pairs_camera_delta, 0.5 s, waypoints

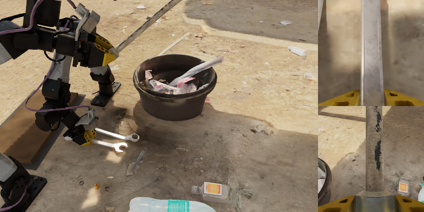R -125 -136 733, 96 18 23, 9 58 -81, 31. L -255 131 1055, 59 75 30, -31 56 -77, 18. Camera 743, 0 -81 -59

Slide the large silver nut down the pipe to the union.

R: position x=+0 y=+1 z=-1 rotation rx=-0.5 ry=+0.1 rz=+0.0 grip=+19 | L: position x=+1 y=+0 z=+0 rotation rx=+0.5 ry=+0.1 rz=-0.1 grip=+18
